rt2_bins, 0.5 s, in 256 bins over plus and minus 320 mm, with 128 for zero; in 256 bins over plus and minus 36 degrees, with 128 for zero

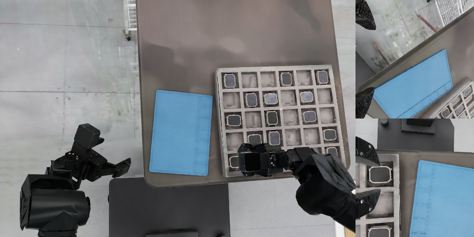R 257 -153 -92, -1 24 -97, 100 5 0, 45. L 302 236 -91, 28 -51 -81, -56 -77 30, 99. Camera 281 190 843, 12 -15 -98, -2 -99 14

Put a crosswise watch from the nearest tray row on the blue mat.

0 125 127 119 128 128 128 143 128 128 128 128 128 128 0
